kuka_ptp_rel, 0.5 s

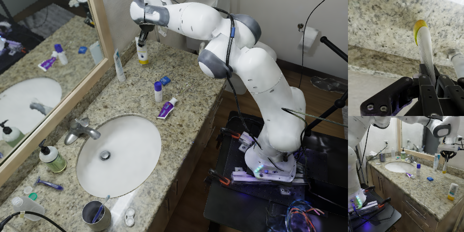R joints 0 40 -38 -82 43 125 -58, 705 -336 166, 32 3 -95, -11 99 -1, 10. Camera 213 603 1000, 19 -55 -81, -95 -32 0

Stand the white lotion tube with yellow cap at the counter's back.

PTP_REL {A1 -0.46, A2 2.21, A3 0.96, A4 0.52, A5 1.16, A6 1.60, A7 -0.11}
GRIP(0.3)
